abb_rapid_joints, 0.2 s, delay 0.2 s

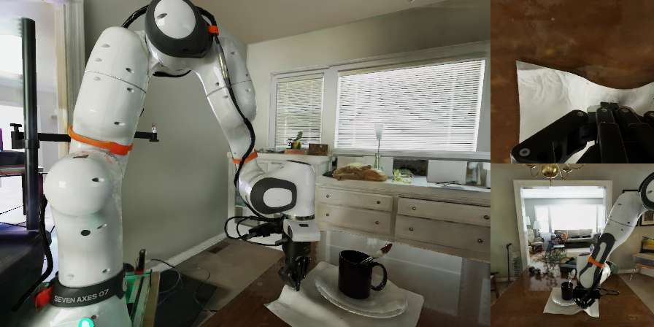R joints 10 14 -8 -145 3 160 56, 461 12 20, 0 -1 -100, 84 54 0, 3. Camera 173 -535 410, 26 96 -8, 97 -26 2
MoveAbsJ [10.1,13.9,-7.8,-144.7,3.5,159.6,55.6], vmax, fine, tool0;
g_MoveTo 3.3;

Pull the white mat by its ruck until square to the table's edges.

MoveAbsJ [8.1,13.4,-7.6,-145.3,3.3,159.7,50.0], vmax, fine, tool0;
g_MoveTo 0.0;
